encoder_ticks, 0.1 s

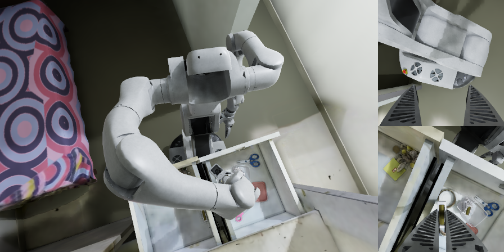R joints 52 -6 -128 -104 2 43 38, 118 47 186, 6 4 -100, -58 81 -1, 13. L joints 155 -4 -4 -111 72 -6 -22, -214 184 -268, 37 -15 -92, -90 -31 -31, 119. Base. Camera 20 -102 1055, -23 3 -97, 14 99 0
2641,1978,586,863,2068,2533,2479,13,3806,2006,2006,787,2870,1974,1802,119,0,0,2048

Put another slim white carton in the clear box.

2616,2020,613,895,2095,2515,2510,0,3806,2006,2006,787,2870,1974,1802,119,0,0,2048
